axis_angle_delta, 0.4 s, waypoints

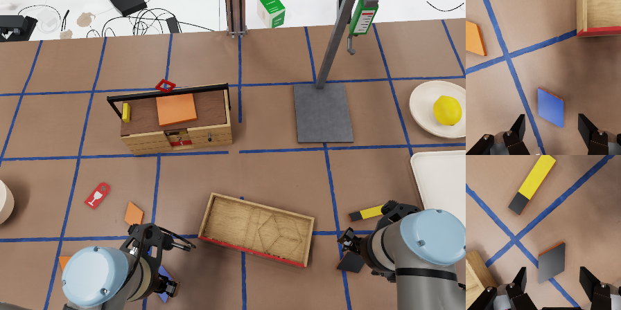R 243 -272 51, 0 0 -100, -66 -75 0, 73. L 204 196 63, 0 0 -100, -32 -95 0, 71. Camera 177 -12 798, 42 4 -91, -2 -100 -5

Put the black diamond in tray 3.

right position: -0.1 0.1 -3.5; gripper: 7.2
left position: 0.0 0.0 0.0; gripper: 7.2
